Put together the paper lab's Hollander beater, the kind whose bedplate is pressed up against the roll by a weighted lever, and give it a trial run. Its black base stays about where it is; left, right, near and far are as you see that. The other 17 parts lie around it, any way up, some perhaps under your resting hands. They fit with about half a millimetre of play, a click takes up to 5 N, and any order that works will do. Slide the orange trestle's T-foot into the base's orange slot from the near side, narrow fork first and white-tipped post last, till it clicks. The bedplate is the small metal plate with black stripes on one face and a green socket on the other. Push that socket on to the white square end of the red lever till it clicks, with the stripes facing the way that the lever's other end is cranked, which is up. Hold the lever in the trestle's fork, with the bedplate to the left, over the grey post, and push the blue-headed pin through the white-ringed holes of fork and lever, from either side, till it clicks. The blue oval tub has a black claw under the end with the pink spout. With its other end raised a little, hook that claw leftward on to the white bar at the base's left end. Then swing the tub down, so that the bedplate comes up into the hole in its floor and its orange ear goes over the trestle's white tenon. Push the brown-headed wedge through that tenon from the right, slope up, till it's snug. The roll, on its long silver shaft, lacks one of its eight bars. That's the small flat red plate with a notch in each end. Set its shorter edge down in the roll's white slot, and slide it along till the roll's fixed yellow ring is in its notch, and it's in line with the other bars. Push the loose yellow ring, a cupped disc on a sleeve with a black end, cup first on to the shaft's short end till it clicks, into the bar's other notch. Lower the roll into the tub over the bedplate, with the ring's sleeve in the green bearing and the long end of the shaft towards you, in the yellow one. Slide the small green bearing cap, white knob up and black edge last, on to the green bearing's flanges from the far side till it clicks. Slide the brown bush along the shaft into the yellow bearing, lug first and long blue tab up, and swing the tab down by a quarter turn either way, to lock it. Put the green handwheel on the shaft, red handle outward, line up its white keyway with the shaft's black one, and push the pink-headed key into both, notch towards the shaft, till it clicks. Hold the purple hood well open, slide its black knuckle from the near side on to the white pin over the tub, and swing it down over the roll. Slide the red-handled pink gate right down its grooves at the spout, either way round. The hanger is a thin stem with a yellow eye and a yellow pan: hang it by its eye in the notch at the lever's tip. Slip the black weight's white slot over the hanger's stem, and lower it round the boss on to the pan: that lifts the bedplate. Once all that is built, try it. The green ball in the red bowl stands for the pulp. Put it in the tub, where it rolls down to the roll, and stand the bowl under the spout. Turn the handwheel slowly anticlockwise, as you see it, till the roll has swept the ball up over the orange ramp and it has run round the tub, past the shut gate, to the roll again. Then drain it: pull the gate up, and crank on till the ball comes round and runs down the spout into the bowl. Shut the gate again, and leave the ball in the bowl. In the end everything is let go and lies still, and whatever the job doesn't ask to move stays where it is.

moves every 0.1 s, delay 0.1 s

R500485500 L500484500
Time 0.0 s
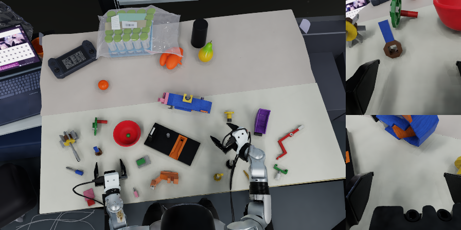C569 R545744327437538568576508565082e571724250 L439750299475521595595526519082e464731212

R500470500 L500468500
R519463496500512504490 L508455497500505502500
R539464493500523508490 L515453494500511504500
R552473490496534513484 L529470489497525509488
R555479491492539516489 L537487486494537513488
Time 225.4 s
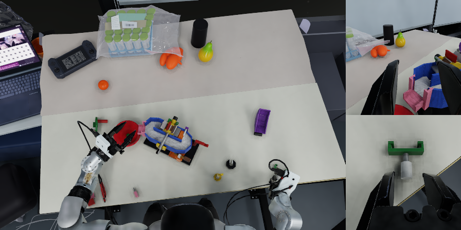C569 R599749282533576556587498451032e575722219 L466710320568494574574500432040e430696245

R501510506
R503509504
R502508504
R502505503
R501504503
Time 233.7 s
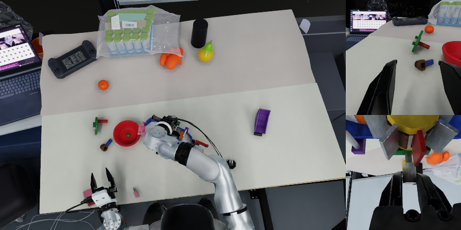C569 R502717330531569566410500543014e526675279 L436730286464504593593501536044e433702215

R498499498e497494497
R499500498
R499500498
hold
hold
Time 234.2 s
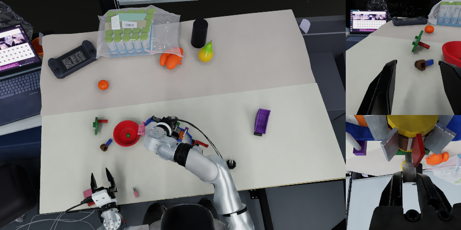C569 R501717330531569565410500543014e526674278 L436730286464504593593501536044e433702215

hold
hold
hold
R498500498
R498500497
R498500497
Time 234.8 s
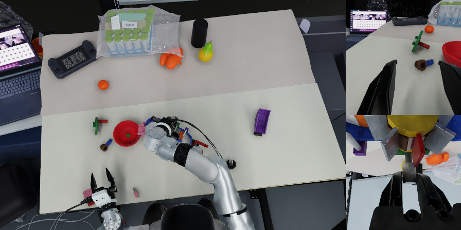C569 R501717329531569565410500543014e525673278 L436730286464504593593501536044e433702215

R498500498
R498501498
R498501498
R498501498
R498501498
R499501498
R499501499
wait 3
R499501499500500501516
R499501499500500501516
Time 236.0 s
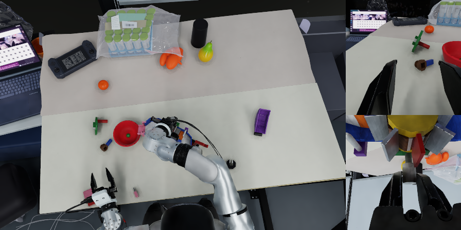C569 R501717329531569565410500543017e525673278 L436730286464504593593501536044e433702215

R500500501501500500512
R503497504
R504498504
R503498503
R502499502
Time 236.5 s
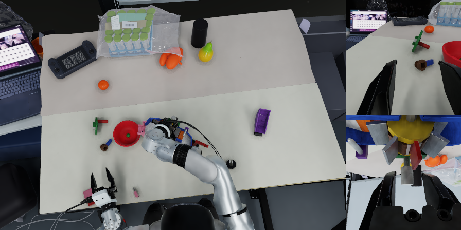C569 R500717328531570565410500543029e525673278 L436730286464504593593501536044e433702215

R501494500
R499489497
R497484493
R495482490
R497484489496506512500e505480495
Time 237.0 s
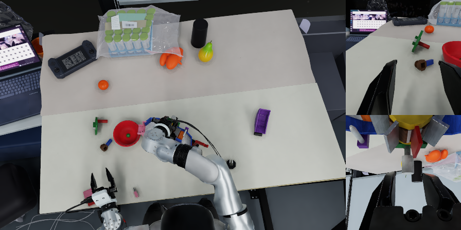C569 R500712327532568566410500543029e527670278 L436730286464504593593501536044e433702215

R500487488493512523500e514479497
R503492488489519535500
R502496486487521541500
R499496486485522544500
R497496485484522544500
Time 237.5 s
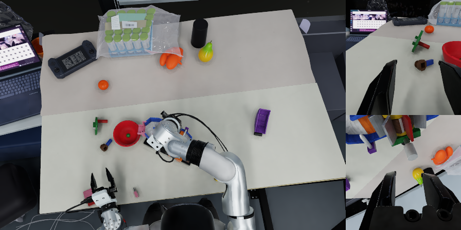C569 R504707324510587549434469568029e537665278 L436730286464504593593501536044e433702215

R495495485482522544500
R495493484482521544500
R495491484481519544500
R495489483481517545500
R495487483482514547505
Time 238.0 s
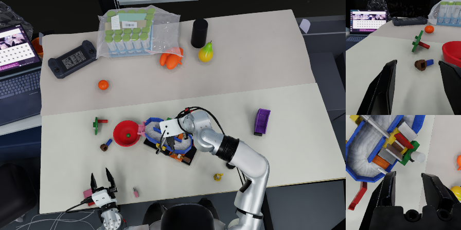C569 R507707320465589528489467594029e556672279 L436730286464504593593501536044e433702215

R495485481483512548505
R496483480485508550500
R497480478487505551500
R499478478492502554500
R500476478497500555500
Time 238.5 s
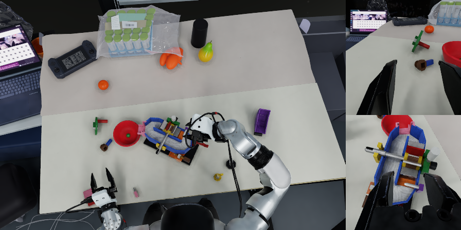C569 R511709313417553518523503597033e575690271 L436730286464504593593501536044e433702215

R503477481504500550500
R505477484508500543500
R505479487511500531500
R504483489511499522500
R503487494509500512500
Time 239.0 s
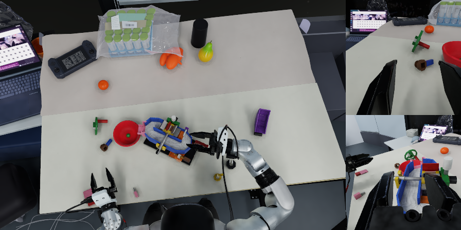C569 R514708307402502520520514597033e581707259 L436730286464504593593501536044e433702215

R501490496506499507500
R500490497504499504500
R499491497502499503500
R499492496502499503500
R499492496502499503500
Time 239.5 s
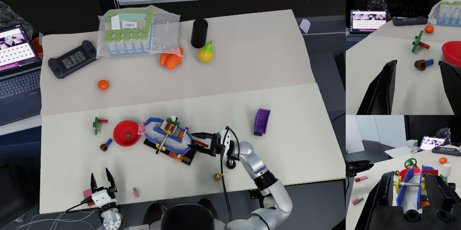C569 R514707307402497521520511597033e581709257 L436730286464504593593501536044e433702215

R499494497
R499495498
R499497499
hold
hold
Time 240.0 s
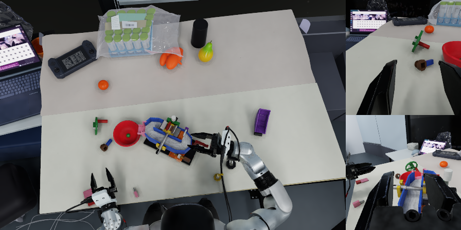C569 R514705306402495520519510598033e581709257 L436730286464504593593501536044e432698216

hold
L499477499
L499455499
L500437501
L501430504505499498500
L502447508507499498500
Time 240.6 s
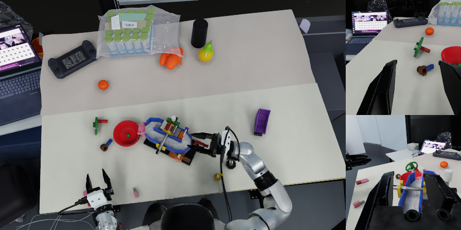C569 R514705306402495520519510598033e581710257 L436717283464511593593504535044e430686218

L503464511509500500500
L502485507505501500500
L500496502
hold
hold
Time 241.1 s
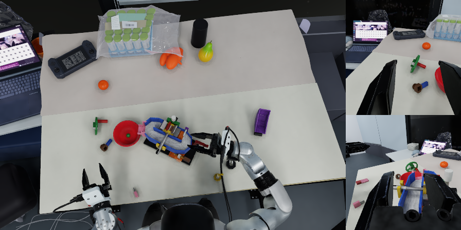C569 R514705306402495520519510598033e581710257 L437708286465504593594501535044e432679217

hold
L500500500501501501500e500501500
L504498502502503502500e500502500
L510496504502507504500e500502499
L517495507503511505500e500503499
L522493508504515508500e500504498
L527492509505518510500e499506498
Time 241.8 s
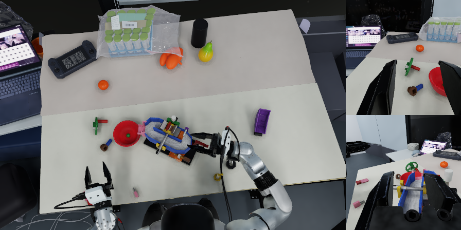C569 R514705306402495520519510598033e581710257 L442705289476498597597505524044e431680217

L532494507505521513500e500507498
L537495506505523515500e499508499
L540498504505525517500e499509499
L542501502505526520500e499510499
L542506499504527522500e499511499
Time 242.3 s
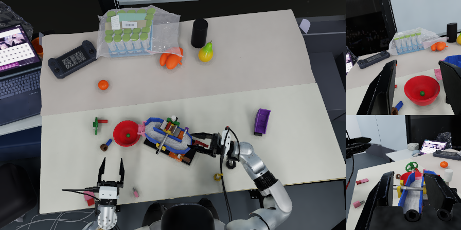C569 R514705306402495520519510598033e581710257 L458702292514488598596527489044e431684217

L541512496503527525500e499511500
L539519495502526527500e499512501
L535525494501525530500e499513503
L529532494499523532500e499514503
L521537495498520534500e499514504
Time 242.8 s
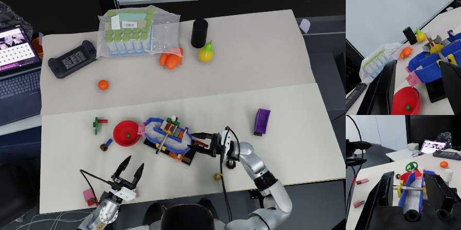C569 R514705306402495520519510598033e581710257 L476709290555500583565562457044e430690217

L512540498497518535500e499514506
L503542501496515536500e499514508
L494543505495511536500e499514509
L485542509495507536500e500514510
L477539512494503535500e500513511
